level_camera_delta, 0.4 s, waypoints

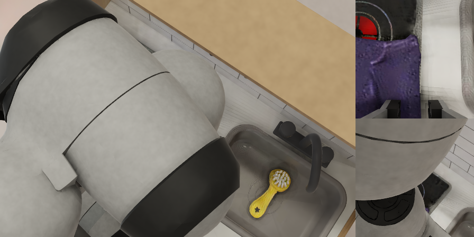R -20 1031 126, 6 99 9, 84 0 -54, 28. Camera 1107, 0 98 21, 100 0 0

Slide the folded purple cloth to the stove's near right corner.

R499487499500500500499
